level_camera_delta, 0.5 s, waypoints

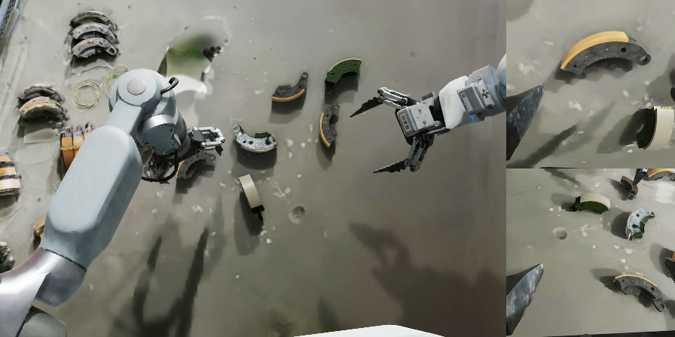R 186 1209 249, -77 59 -24, -38 -12 92, 101. L -105 1287 221, 17 97 -16, 88 -8 47, 101. Camera 1331, 0 99 17, 100 0 0

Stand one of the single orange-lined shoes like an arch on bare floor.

R515500504500500500501 L497509506483493502500
